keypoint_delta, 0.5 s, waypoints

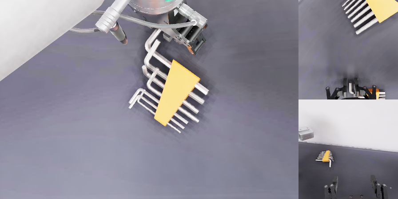R 221 560 157, -14 58 80, 99 1 17, 70. L -29 706 182, 0 100 0, 80 0 -60, 14. Camera 718, -6 99 15, 100 6 0

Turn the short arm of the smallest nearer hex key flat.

L501502499488499507512499492
